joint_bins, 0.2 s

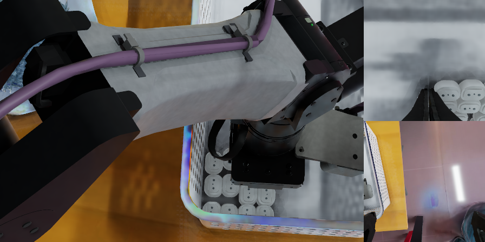R joints -12 75 90 -79 -6 -12, 273 -270 300, 45 1 -89, 2 -100 0, 90. L joints -42 117 76 -49 0 35, 271 -14 18, 0 1 -100, -97 -23 0, 1. Camera 25 -6 770, 33 10 -94, 29 -96 0

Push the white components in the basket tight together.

128 128 128 128 128 128 255 135 135 138 123 128 136 1
